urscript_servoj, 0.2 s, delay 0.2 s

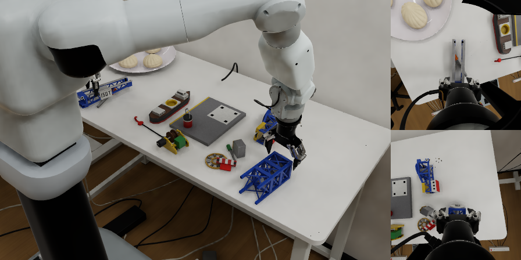R joints 45 43 -131 79 143 -27 6, 488 -410 49, 14 6 -99, -14 -99 -8, 90. L joints -47 -60 139 -89 -135 28 4, 406 314 46, -11 -9 -99, -29 -95 11, 70. Camera -436 -816 919, 62 49 -61, 62 -79 0
servoj([0.7809, 0.7569, -2.2905, 1.3803, 2.5027, -0.4709, 0.1086]) # right
rq_move(0) # right
servoj([-0.8277, -1.0472, 2.4254, -1.5517, -2.3537, 0.4928, 0.0728]) # left
rq_move(55) # left

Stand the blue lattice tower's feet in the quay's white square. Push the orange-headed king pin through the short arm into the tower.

servoj([0.7848, 0.7783, -2.3197, 1.3739, 2.5204, -0.4633, 0.0877]) # right
rq_move(176) # right
servoj([-0.8281, -1.0720, 2.4482, -1.5485, -2.3722, 0.4790, 0.0888]) # left
rq_move(242) # left
